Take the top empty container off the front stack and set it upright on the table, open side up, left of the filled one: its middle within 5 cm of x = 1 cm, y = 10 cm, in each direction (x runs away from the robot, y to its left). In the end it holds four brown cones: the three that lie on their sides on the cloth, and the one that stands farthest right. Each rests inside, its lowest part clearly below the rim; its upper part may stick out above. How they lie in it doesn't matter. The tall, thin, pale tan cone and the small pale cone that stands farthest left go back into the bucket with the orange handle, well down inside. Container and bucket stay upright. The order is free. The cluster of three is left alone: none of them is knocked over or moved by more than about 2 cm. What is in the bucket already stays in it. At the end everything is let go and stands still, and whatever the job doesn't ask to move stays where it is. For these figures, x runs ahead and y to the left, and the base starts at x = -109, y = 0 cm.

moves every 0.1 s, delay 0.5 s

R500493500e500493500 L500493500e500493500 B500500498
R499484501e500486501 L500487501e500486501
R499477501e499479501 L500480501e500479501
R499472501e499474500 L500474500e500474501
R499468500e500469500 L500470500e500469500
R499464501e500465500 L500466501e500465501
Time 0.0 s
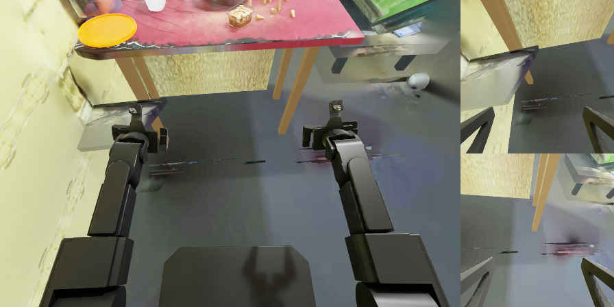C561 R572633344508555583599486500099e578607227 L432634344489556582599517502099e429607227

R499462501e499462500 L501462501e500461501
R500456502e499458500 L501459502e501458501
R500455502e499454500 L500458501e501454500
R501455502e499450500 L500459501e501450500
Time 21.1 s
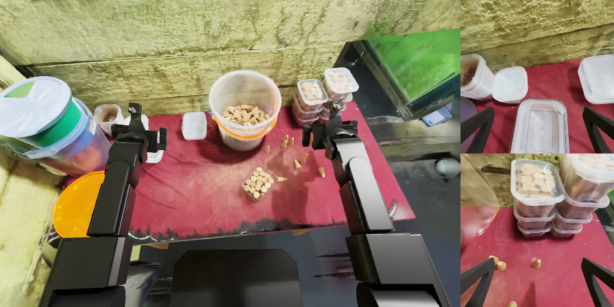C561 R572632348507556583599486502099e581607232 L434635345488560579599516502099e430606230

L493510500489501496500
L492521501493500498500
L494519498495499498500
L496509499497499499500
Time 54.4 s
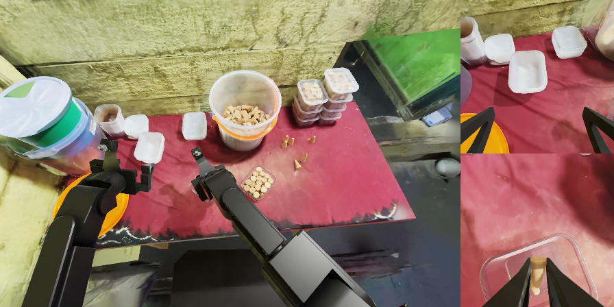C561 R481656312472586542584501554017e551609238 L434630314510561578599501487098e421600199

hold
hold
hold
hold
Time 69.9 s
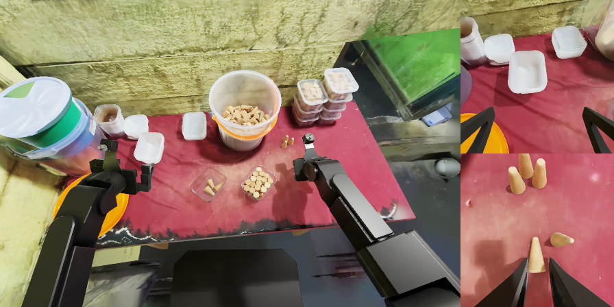C561 R560662327494587550599499513020e592603233 L434630314510561578599501487098e421600199

R497483499500500500505
R495467499501500500500
R474452497507498501500
R454445493511498501500
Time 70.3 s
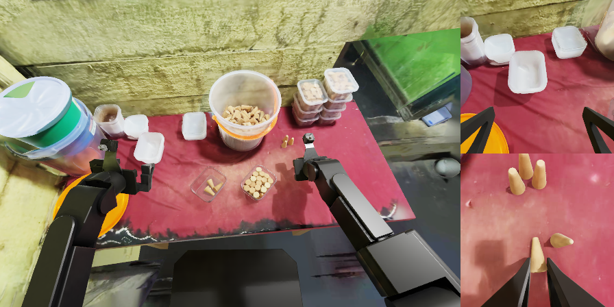C561 R560662327494586550599499513018e592603233 L434630314510561578599501487098e421600199

R435456482510494501500
R418467477508489503500
R418476477505487502500
R424480479503487501500
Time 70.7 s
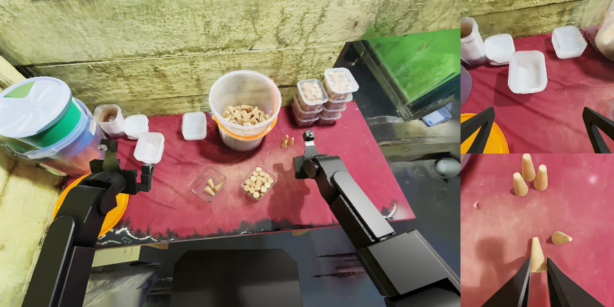C561 R558653328496586551599498512018e590604233 L434630314510561578599501487098e421600199

R423489478499487501500
R422493479497487501500e457507506
R424503481494487500500e455505510
R427511484492488500500
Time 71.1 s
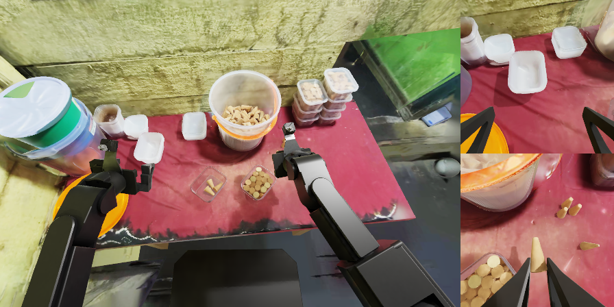C561 R533640323491580559597495522018e581607231 L434630314510561578599501487098e421600199

R445526488492491499500
R459535490494493499500
R481539492496496498500
R494536494497498498500e501498510
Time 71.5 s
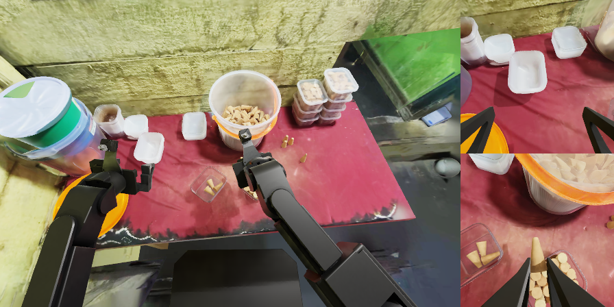C561 R504637315480582553593498538018e567609233 L434630314510561578599501487098e421600199

R500520497e505498509
R502507500500499497500
R506502501
R505502500
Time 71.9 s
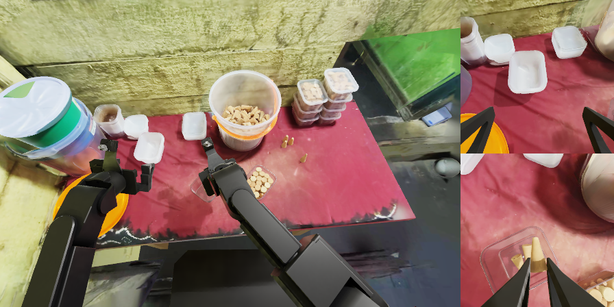C561 R488646312476585546589500546018e557610237 L434630314510561578599501487098e421600199

R504502500
R504502500
R504502500
R503501500
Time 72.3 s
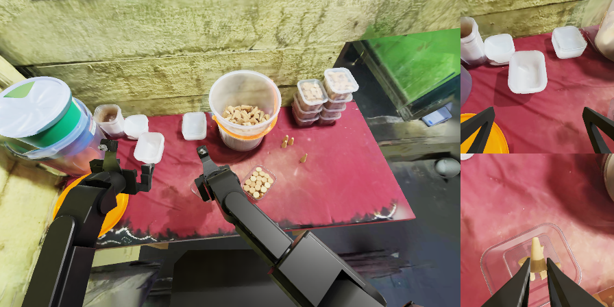C561 R484652310475586543588502547018e556609239 L434630314510561578599501487098e421600199

hold
hold
hold
hold
R500499500500500500514
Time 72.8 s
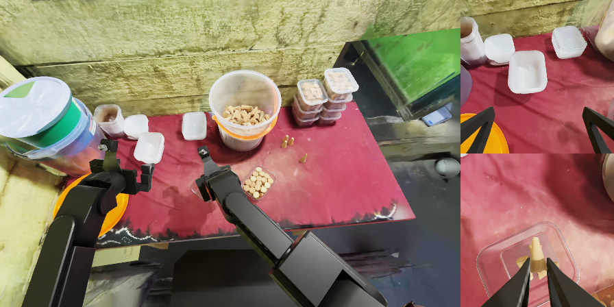C561 R485653310476587544588501547018e556609239 L434630314510561578599501487098e421600199

R500499500500500500513
R500499500500500500509
hold
hold
hold
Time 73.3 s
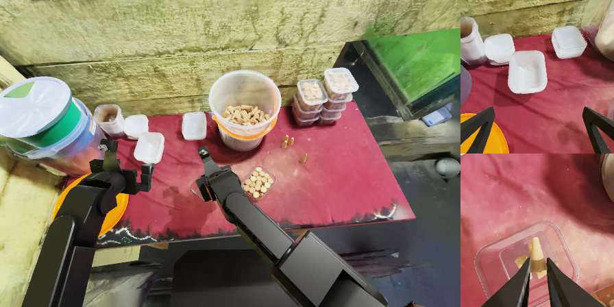C561 R485653310476587544588501547021e556609239 L434630314510561578599501487098e421600199

R501484500
R501468500
R515454505505500502500
R527446508509501504500
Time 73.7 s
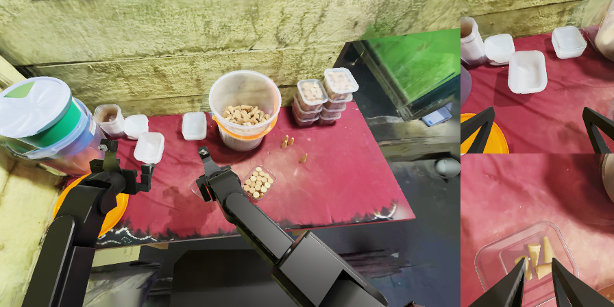C561 R485653310476587544588501547030e556609239 L434630314510561578599501487098e421600199

R551456509510502502510
R561466506510503502510e554494488
R569477506508504502518
R569486503506504502513
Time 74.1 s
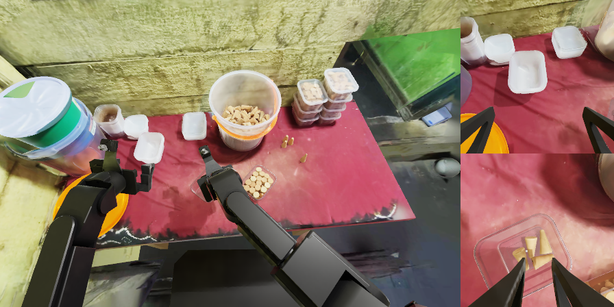C561 R488647310478588542588499547030e561609239 L434630314510561578599501487098e421600199

R569492504503504502511
R568495504501504502500
R571501507498505501500
R570506508496504501500
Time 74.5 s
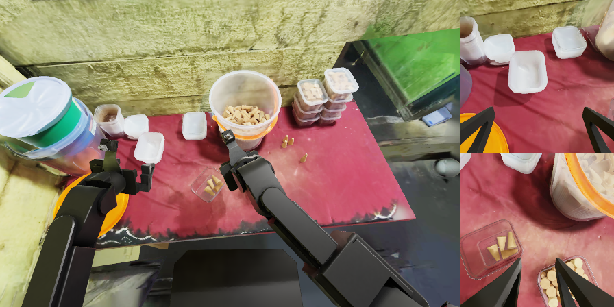C561 R510634315479582554589493545044e577607238 L434630314510561578599501487098e421600199

R568514511494504500500
R569523513492505499500e528482497
R560534518492505498500e516488505
R549537523494505499500
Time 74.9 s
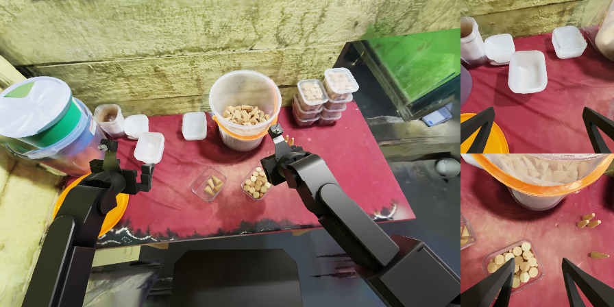C561 R536633318479581556591495541054e597600234 L434630314510561578599501487098e421600199

R526536523496504500500
R513535518497504500500
R501522508
R494511501
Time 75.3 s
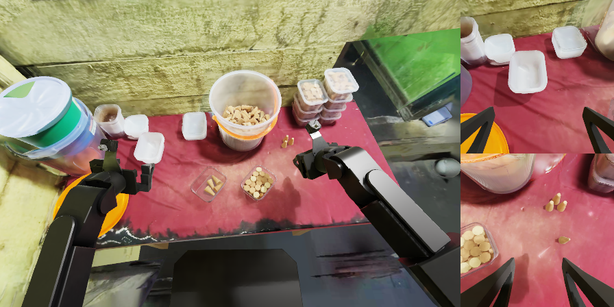C561 R556638322480584550592498540054e608594233 L434630314510561578599501487098e421600199

R492503498
R493502499
R493502499
R493502499
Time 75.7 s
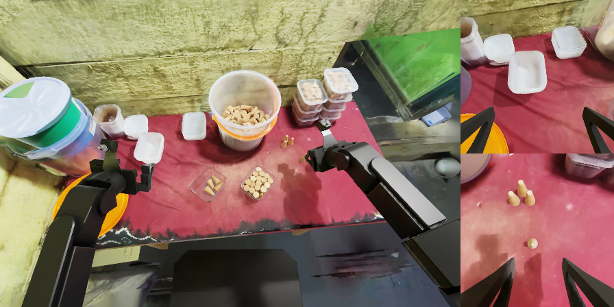C561 R569650331484586548594498534054e610592238 L434630314510561578599501487098e421600199

R494501499
R496500499
hold
hold
R496508502
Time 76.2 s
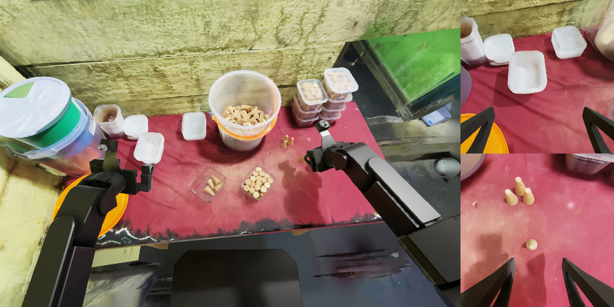C561 R567651331483586548594499535054e608593239 L434630314510561578599501487098e421600199

R493515504499499500500
R493519506
R496515509
R500512509
R500511508
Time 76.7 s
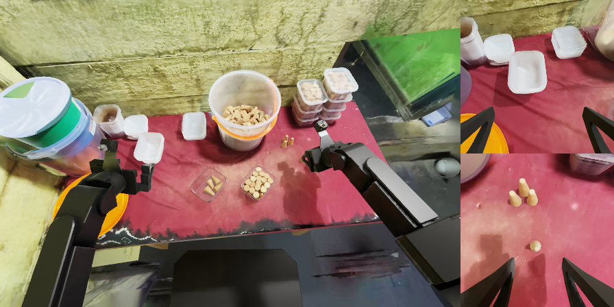C561 R566652331482586548594500535054e607594240 L434630314510561578599501487098e421600199

R499509506500501499495
R499506505500501500495
R499503503500500500491
R501501504500500500492
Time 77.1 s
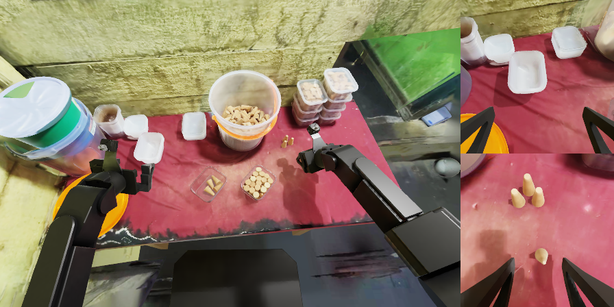C561 R564658334482586547593500536054e604595243 L434630314510561578599501487098e421600199

R500499504500500500491
R500498503500500500491
R499498502500500500491
R500498502500500500491
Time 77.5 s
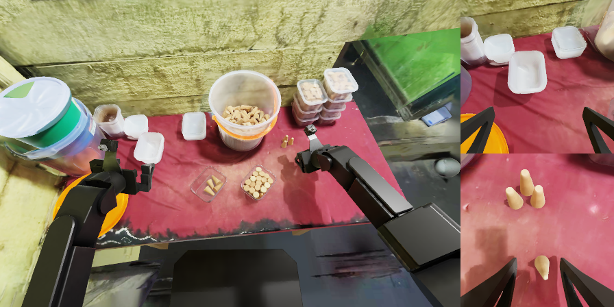C561 R563662335482587547594500535046e602595244 L434630314510561578599501487098e421600199

R499498502501500500491
R500498502501500500491
R500499501500500500491
R500499500500500500491
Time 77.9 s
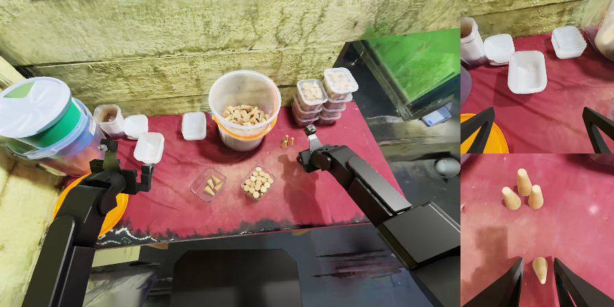C561 R564662335482587547594500535031e602595245 L434630314510561578599501487098e421600199

R500499501500500500493
R500499500500500500494
R500499500500500500495
R500499500500500500495
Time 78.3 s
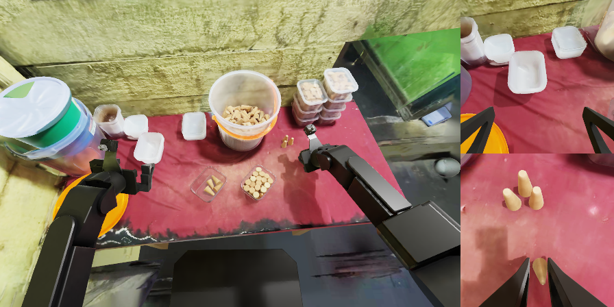C561 R563662335482587547593500535016e602595245 L434630314510561578599501487098e421600199

R500483500500500500505
R499467500
R496444502505499501500
R494429502508499501500
